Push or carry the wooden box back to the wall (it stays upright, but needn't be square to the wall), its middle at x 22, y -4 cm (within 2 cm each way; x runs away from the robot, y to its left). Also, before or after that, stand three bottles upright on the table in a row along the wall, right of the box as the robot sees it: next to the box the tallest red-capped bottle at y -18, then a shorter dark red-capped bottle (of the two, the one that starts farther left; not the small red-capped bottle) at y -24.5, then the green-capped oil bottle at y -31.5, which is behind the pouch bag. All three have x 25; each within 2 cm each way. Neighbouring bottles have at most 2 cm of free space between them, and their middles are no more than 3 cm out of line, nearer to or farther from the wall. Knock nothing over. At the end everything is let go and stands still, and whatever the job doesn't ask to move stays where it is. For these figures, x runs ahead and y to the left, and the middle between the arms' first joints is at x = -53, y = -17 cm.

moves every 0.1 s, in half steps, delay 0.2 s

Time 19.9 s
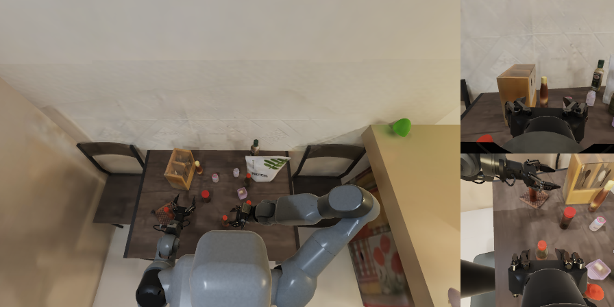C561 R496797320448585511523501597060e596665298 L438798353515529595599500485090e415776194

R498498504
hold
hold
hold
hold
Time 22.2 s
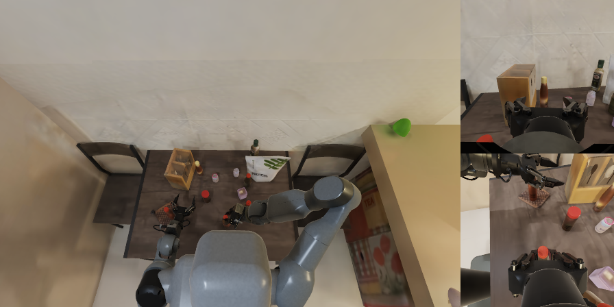C561 R489803321448585511523502597025e589672309 L438798353515529595599500485090e415776194

R497494499e510504496
R496496498
R496496498
R497496499
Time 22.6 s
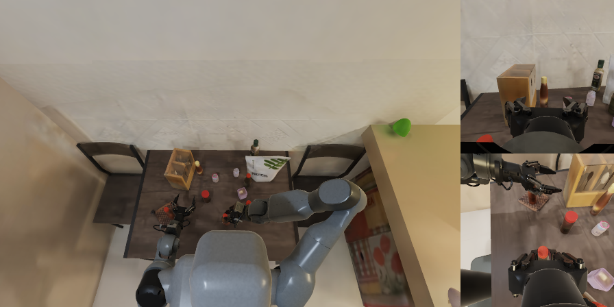C561 R489800322448585512524501597025e591670306 L438798353515529595599500485090e415776194

R497496499
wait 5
R500496526500510500490
R500492552500518500490
R502490574503522501490
R504490578502524499490
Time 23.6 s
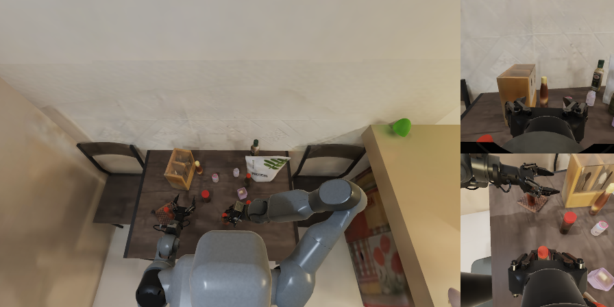C561 R488798325448584513527502596025e592670306 L438798353515529595599500485090e415776194

R506490572502524499490
R504488573502524499490e503512505
R506488572500524500490e503514508
R506486577500526500490
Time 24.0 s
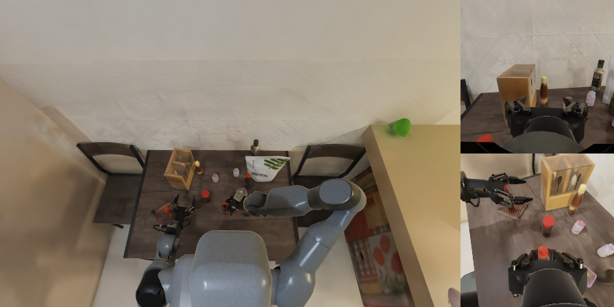C561 R489796339451584523543501590025e591670306 L438798353515529595599500485090e415776194

R505492549500516500490
R504492547500516500490
R509490558499522498490
R511484576502524499490
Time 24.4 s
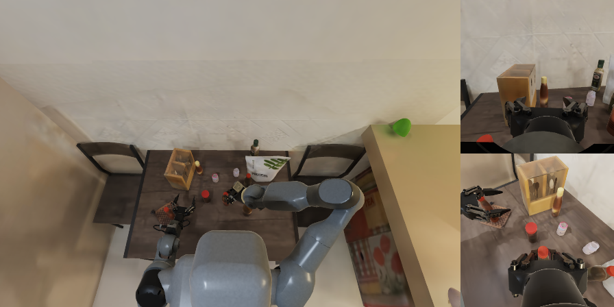C561 R490793351455584530556501583025e591671307 L438798353515529595599500485090e415776194

R504490547502514499490e495508508
R507492548502516499490
R510488557498522501490
R514482574500526500490
